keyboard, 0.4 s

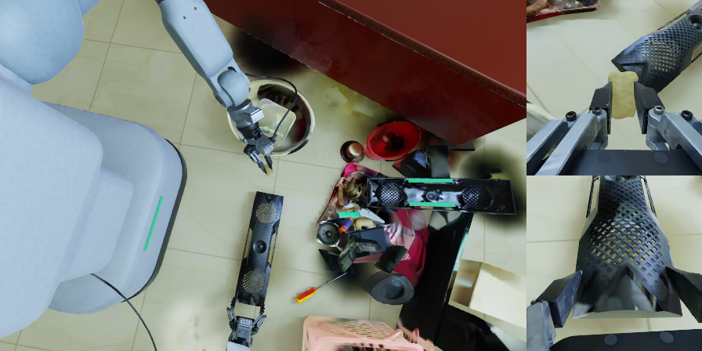R -47 951 -225, 16 60 79, 98 -3 -18, 84. L 15 863 187, 36 68 -64, -77 -17 -62, 20. Camera 1002, 0 98 19, 100 0 0

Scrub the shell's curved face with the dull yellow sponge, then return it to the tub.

R> x2 L> a3 f1 s58 k3 e26 l6 x16
